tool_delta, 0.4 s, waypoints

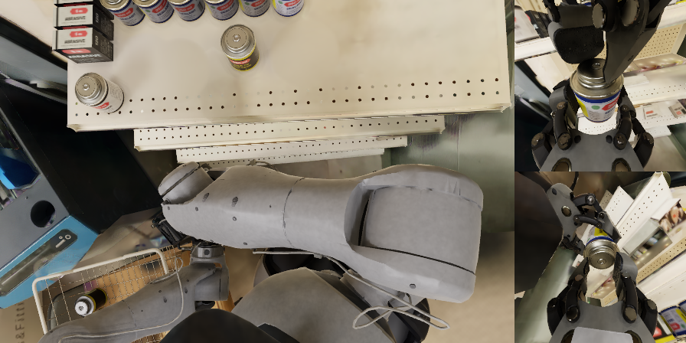R -205 749 11, -19 98 10, -62 -20 76, 43. L -215 800 21, 3 -5 100, 98 18 -2, 66. Camera 715, -13 99 5, 99 13 0

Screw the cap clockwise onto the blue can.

R499500504500499569457 L503501501500501500459
